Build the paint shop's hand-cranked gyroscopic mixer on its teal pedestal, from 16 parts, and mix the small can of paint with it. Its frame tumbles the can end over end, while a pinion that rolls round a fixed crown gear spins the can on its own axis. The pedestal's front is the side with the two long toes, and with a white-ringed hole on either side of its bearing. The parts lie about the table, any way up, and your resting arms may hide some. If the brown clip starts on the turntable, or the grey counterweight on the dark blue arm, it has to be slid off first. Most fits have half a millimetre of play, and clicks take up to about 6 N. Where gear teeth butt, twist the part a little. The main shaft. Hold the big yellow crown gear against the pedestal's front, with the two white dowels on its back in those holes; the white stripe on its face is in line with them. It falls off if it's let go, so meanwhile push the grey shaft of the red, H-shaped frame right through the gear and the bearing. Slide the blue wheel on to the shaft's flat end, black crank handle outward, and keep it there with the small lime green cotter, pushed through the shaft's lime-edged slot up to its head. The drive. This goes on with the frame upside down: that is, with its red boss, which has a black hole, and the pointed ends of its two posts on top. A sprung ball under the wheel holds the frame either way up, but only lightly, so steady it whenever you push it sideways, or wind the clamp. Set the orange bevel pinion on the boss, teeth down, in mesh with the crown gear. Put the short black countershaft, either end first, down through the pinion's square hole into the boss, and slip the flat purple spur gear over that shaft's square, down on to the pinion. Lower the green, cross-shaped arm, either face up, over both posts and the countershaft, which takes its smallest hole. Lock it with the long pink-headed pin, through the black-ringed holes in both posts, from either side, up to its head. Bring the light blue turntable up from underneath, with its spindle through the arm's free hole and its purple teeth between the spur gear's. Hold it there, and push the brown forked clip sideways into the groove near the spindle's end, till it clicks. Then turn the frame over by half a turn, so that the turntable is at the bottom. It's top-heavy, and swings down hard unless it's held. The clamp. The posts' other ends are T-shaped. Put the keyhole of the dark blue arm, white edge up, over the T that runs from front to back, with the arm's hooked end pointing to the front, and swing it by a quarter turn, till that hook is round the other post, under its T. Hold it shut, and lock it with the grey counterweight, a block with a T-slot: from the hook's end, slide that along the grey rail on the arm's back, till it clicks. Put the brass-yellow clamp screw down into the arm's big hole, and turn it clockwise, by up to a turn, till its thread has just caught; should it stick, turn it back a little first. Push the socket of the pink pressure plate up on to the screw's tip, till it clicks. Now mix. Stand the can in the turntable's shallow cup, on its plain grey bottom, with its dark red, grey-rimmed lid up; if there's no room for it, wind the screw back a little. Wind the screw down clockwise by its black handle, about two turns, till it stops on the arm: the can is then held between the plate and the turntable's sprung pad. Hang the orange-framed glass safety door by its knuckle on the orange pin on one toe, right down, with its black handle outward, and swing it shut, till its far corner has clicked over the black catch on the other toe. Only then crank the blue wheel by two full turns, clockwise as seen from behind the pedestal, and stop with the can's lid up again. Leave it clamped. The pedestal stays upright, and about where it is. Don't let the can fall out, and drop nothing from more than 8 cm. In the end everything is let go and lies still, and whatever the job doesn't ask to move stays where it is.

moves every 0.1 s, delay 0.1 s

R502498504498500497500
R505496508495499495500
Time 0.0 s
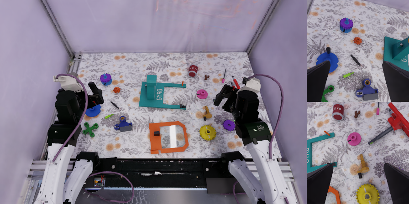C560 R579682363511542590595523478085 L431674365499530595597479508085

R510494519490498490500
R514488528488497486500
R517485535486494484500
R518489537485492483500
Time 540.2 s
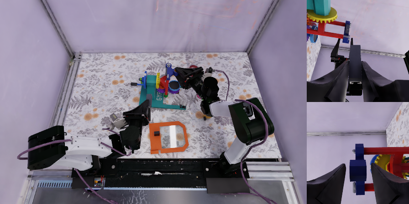C560 R528686404450499586499600501043 L492682358506499600481402501018

hold
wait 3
R495501498 L506501507500500503490
R492502498499499502500 L512502514501500505490
R490502497 L522504524501501509490
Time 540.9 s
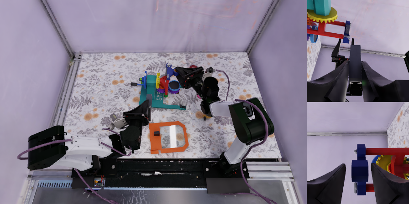C560 R528685405450498587499600502043 L492683359506500600483402501018

R491502498499499503500 L529502532502501512490
R490504498498499503500 L526496526502502509490
R492505498498499502460 L527494524503503508490
R493507499497499502460 L524493522503503507490
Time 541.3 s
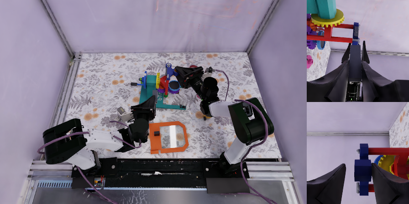C560 R527684404450496587498600503031 L500687367506501600495400501018

R494507499497499501469 L523494523503503508490
R494501498499498502477 L518496519502502507490
R494501498499498502477 L513494516502502504490
R495501498499498502477 L510493515502502502490
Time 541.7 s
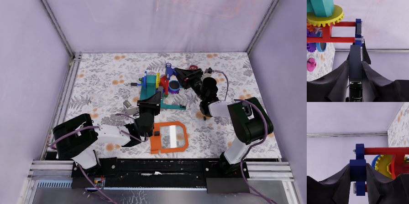C560 R527686405451498587497600501024 L505687373508501600502400501018

R495500498 L508494516
R495500498 L506494515502501501490
R495500498 L506494513
R496500498 L506492509
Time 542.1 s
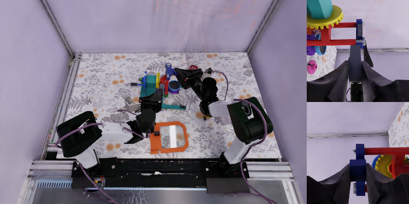C560 R527686405451498587496600500024 L506688377508501600505400500018

R496500498 L505492510
R496500498 L504492511
R496500498 L503492512
R496500498 L502492509
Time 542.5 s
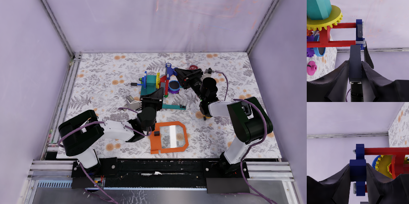C560 R527686405451498587496600500024 L507688379508501600505400500018

R496500498 L503492506
R496500498 L503492504
R496500498 L502492504
R496500498 L502492504
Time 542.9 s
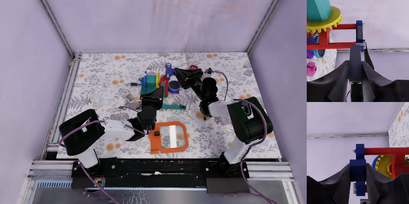C560 R527686405451498587496600500024 L507688379509501600505400500018

R496500498 L502492504
R496500498 L501493503
R496500498 L501496502
R496500498
R496500498
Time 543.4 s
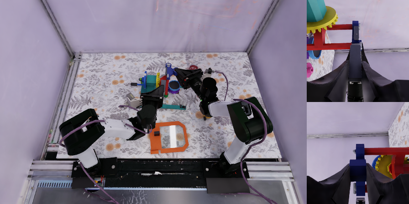C560 R527686405451498587496600500024 L508686380509499600504400499018

R496500498
R496500498
R496500498
R496500498 L500499501499500501490
R496500498 L500498501
R496500498 L500497503
R496500498 L499498503
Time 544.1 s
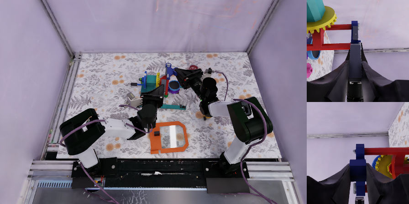C560 R527686405451498587496600500024 L508685381509499600504400499018

R496500498 L499499504
R496500498 L499500504
R496500498 L500500505
R496500498 L500501506
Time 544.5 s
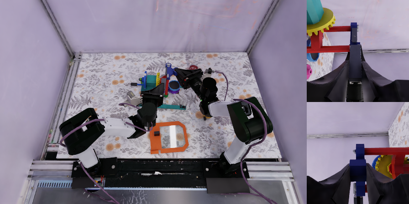C560 R527686405451498587496600500024 L508685382509499600504400499018

R496500498 L501502507
R496500498 L502504507
R496500498 L503506507498500503490
R496500498 L503507507498500503490
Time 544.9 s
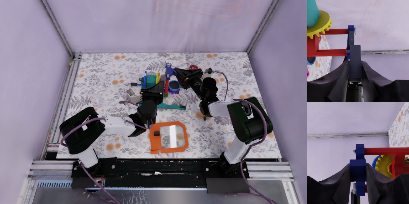C560 R527686405451498587496600500024 L508684385508499600503400498018

R496500498 L503506507498500503490
R496500498 L502507507
R496500498 L502507505
R496500498 L502506504
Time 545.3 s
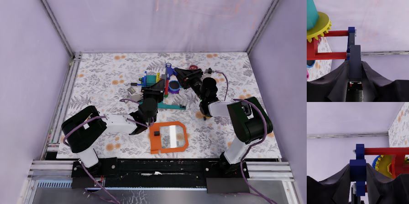C560 R527686405451498587496600500024 L508684387508499600503400499018

R496500498 L501506502
R496500498 L501505501
R496500498 L500505500
R496500498 L501505500
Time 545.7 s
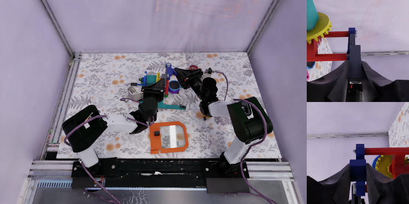C560 R527686405451498587496600500024 L509684388508499600504400499018

R496500498 L500505500
R496500498 L500505500
R496500498 L500503500
R496500498 L500502500
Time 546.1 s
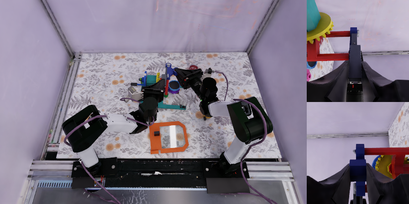C560 R527686405451498587496600500024 L509685388508500600505400500018

R496500498
R496500498
R496500498
R496500498
R496500498
R496500498 L500500501
R496500498
R496500498 L500500502
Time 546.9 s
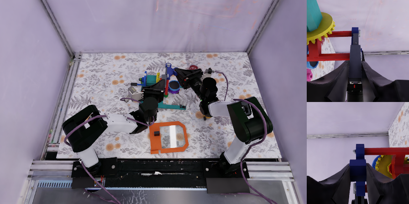C560 R527686405451498587496600500024 L509686388508501600506400500018

R496500498 L500499503
R496500498 L500499503
R496500498 L500499503
R496500498 L501498503
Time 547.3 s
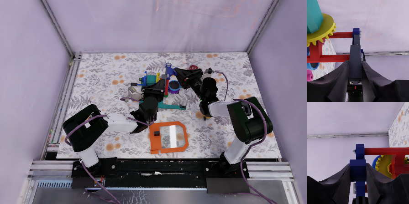C560 R527686405451498587496600500024 L509686388508501600506400501018

R496500498 L501498504
R496500498 L501497506
R496500498 L501497507
R496500498 L501497510
R496499498 L501497512
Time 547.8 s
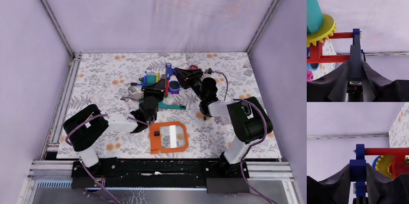C560 R527686405452498588495600500024 L509686389508501600506400501018

R496499497 L502498514
R496499496 L502498515
R496499496501498498490 L502498517
R496499495502497498490 L502498518
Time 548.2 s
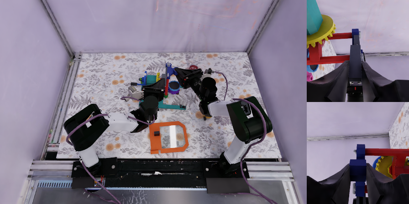C560 R527686406453498588494600499024 L509686390507501600506400500018

R496499495502497498490 L502498520
R496499494502497498490 L502498522
R496499494502497498490 L503498524
R496499493503497498490 L503498525
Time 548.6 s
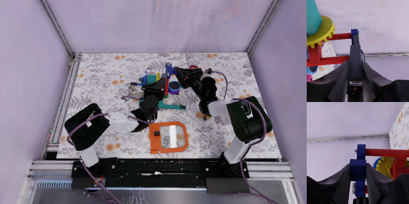C560 R527686407453499589494600498025 L509686390507501600506400500018

R496499492503496497490 L503499526
R495499491504495497490 L503499526
R495499490504495497490 L502499525
R495499489504495497490 L502499523
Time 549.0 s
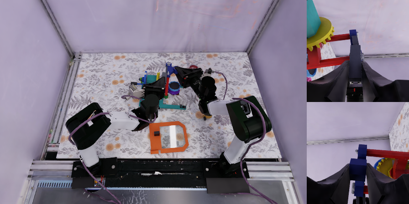C560 R528686408455499589493600497026 L509686392506500600506400500018

R494499488504494497490 L502500522
R494499488504494497490 L500500500500500500490
R494499488503494497490 L500500500
R494499488503494497490 L499500496
R494499488503494497490 L499500496
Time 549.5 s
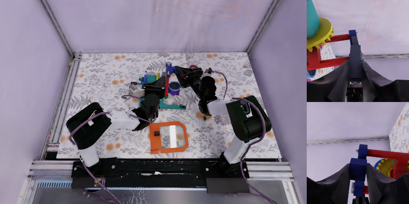C560 R528686408455499589494600498026 L509686392506500600506400500018

R495499489503494498490 L499500497
R495499489502495498490 L499500497
R495500490501495499490 L499500498
R495500490500495499490
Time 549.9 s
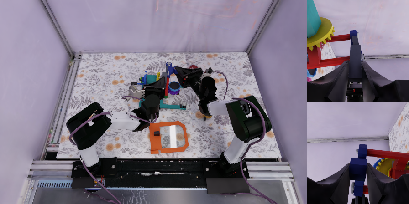C560 R527686407455498589496600500026 L509686391505500600506400500018

R495500491500495499490
R495500491500495499490
R496500492500498500490 L499500496
R497500494500500500490 L499500493
R497500493 L499500491
R497500494 L499500490500502499490
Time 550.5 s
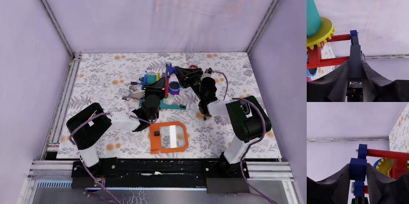C560 R527686407455497589496600502026 L509686391504500600506400500018

R497500494 L499499488
R497500494 L499499487501503498490
R497500494 L499499487501503498490
R498500495 L498499488501503498490
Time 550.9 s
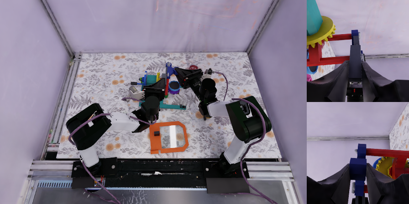C560 R527686405454496589496600503025 L509686389505500600505400499018

R498501497 L498498489500503499490
R498501497 L498498489
R498501498497501501490 L498498490
R499501499497501501490 L499498490
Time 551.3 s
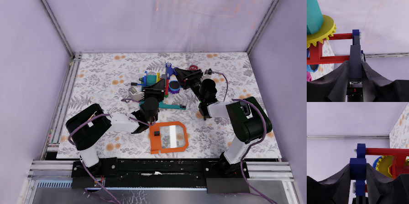C560 R527685405454495589497600503024 L509686389506499600505400499018

R499501499496501501490 L499498491
R499502500497501501490 L499498491
R499502500497500501490 L499498491
R499502500 L500497492
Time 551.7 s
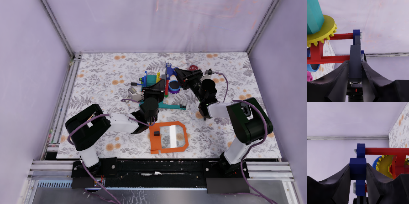C560 R527685404455496589497600502024 L508687388506500600506400500018

R499502501 L501496494
R499502501 L501497497
R499502501
R499502501
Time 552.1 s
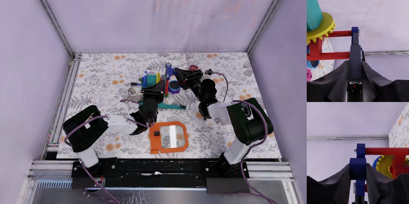C560 R527685404455497589497600502024 L509686387508500600505400499018

hold
hold
hold
L499499501499500499490
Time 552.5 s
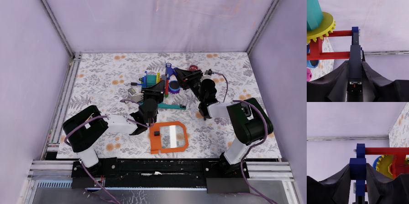C560 R527685404455497589496600501024 L509686386508500600505400499018

L499498502
L499498504
L499497505
L499498507
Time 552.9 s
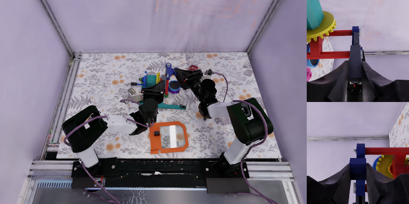C560 R527685404455497589496600501024 L509686386508500600504400500018

L500498507
L500498508
L501498509
L501498510
L501498510
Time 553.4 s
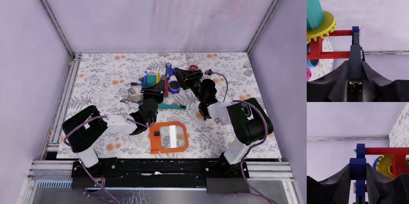C560 R527686404455497589496600501024 L509686387509500600503400500018

L501498511
L501498511
L501498511
L501498512
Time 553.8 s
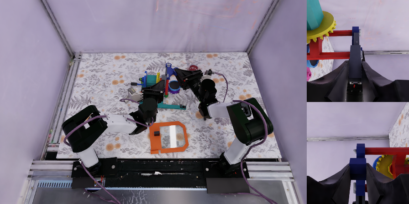C560 R527686404455497589496600501024 L509686387509501600503400500018

L501498511
L501498511
L501498510
L501498510
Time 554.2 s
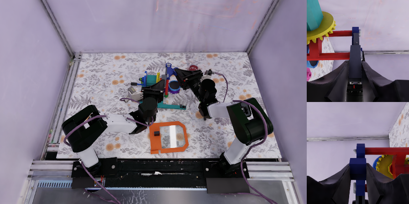C560 R527686404455497589496600501024 L509685388509501600504400500018

L501499508
L500504505
L500504504
L500504504
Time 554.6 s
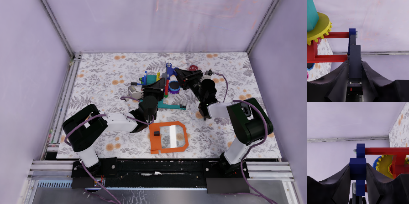C560 R527686404455498589495600500024 L509684389509500600503400500018

L500503503
L500503503
R498500499 L500503503
R498500499 L499503503
R498500499 L499503503
R498500499 L500503503
R498500499 L500503503
R498500499 L500503503
R498500499 L499502502498499501490
R498499499 L499501501
R498500499 L499502501
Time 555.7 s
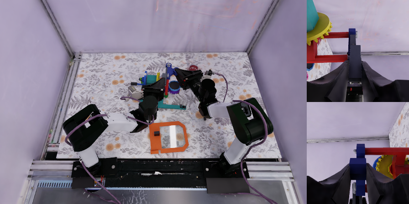C560 R527686405456498590495600499024 L509684389509500600502400500018

R498499499 L499503501
R498499498 L499503501
R498499498 L499504501
R498499498 L499504502
R498499498 L499504502
R498499498 L499505502
R498499498 L499505502
R498499498 L499505503
R498499498 L499504503
R498499498 L500505503
R498500498 L500505503
R498499498 L500505503
R498499498 L500504503
R498499498 L500504503
R498499498 L499504503
R498499498 L499504503
R498499498 L499504503
R498499498 L499504503
R498499498 L500505503
R498499498 L500505503
R498499498 L499505503
R498499498 L499504503
R498499498 L499505502
R498499498 L499505502
R498499498 L499505501
R498499498 L499505500
R498499498 L499505500
R498499498 L499506500
R498499498 L499506500
R498499498 L499506500
R498499498 L499506500
R498499498 L499506500
R498499498 L499506500
R498499498 L499506500
R498499498 L499506500
R498499498 L499506500
R498499498 L499506500
R498499498 L499506500
R498499498 L499506500
R498499498 L499506500
R498499498 L499506500
R498499498 L499506500
R498499498 L499506500
R498499498 L499506499
R498499498 L499507499498499503490
R498499498 L499507499498499503490
R498499498 L499508499498499503490
R498499498 L499508499498499503490
R498499498 L499509498498499503490
R498499498 L499509499498499503490
R498499498 L499509498498499503490
R498499498 L499509498498499503490
R498499498 L499509498498499503490
R498499498 L499509498498499503490
R498499498 L499509498498499503490
R498499498 L499509498498499503490
R498499498 L499509498498499503490
R498499498 L499509498498499503490
R498499498 L499509498498499503490
R498499498 L499509498498500503490
R498499498 L499509498498500503490
R498499498 L500509498498500503490
R498499498 L500509498498500503490
R498499498 L500509498498500503490
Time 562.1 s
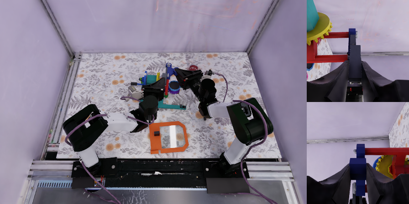C560 R527686405456498590495600499024 L509685389508501600503400501018

R498499498 L499507499498500503490
R498499498 L499503499
R498500499 L498503500
L499503499
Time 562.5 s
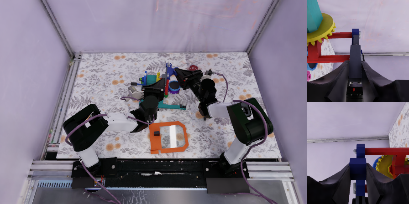C560 R527686405455498589495600500024 L509686389508502600504400501018

L499503499
L500503499
L499503499
L499502499
L499502499
L499502499
hold
L499502500
hold
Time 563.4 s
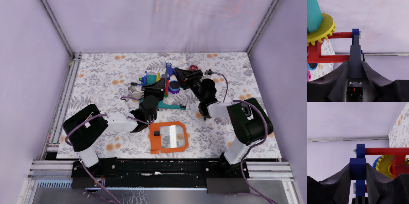C560 R527686405455498589496600501024 L509686389508502600504400502018

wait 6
L500501501
L500501502
L500500502
L500500503
L500500504
L500499505
L500499506
L500499507
L500499508
L500499509
L500499509
L500499509
L500499509
L500499509
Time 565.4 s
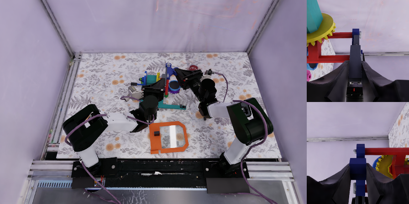C560 R527686404455498589496600501024 L509686389509502600504400502018

L500499508
L501500506
L501501503
hold
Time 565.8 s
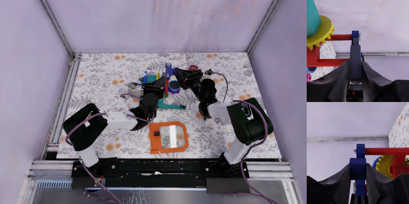C560 R527686404455498589496600501024 L509685392509503600505400502018

hold
hold
L501501500
L500500501501499499490
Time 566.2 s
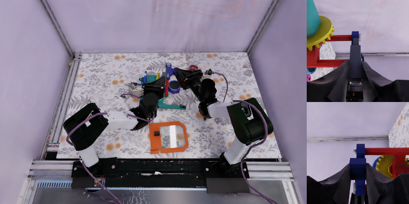C560 R527686404455498589496600501024 L509685392509502600504400502018

L501500502
L501500504
L501500506
L501500507501499500490
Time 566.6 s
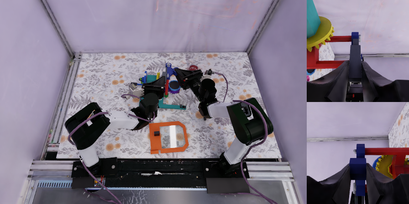C560 R527686404455498589496600501024 L509686392508501600503400501018

L500500509
L500500512
L500500512
L500500513
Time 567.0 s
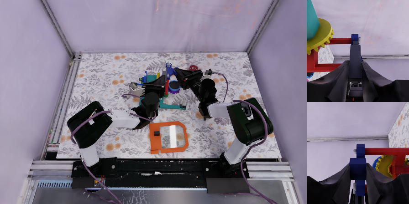C560 R527686405455498589496600501024 L510686394506501600503400500018

L500499512
L500499512
L500500510
L500500509
